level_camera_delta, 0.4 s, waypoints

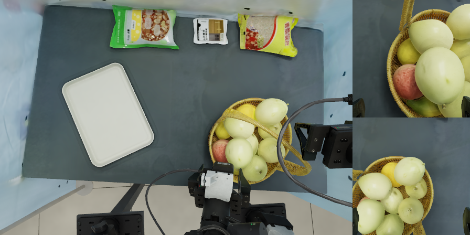R 298 403 22, -2 89 46, 100 0 4, 98. L 125 542 -83, 27 69 67, 95 -29 -8, 90. Camera 711, 2 99 10, 100 -2 0

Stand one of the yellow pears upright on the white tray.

L533509498508494492501
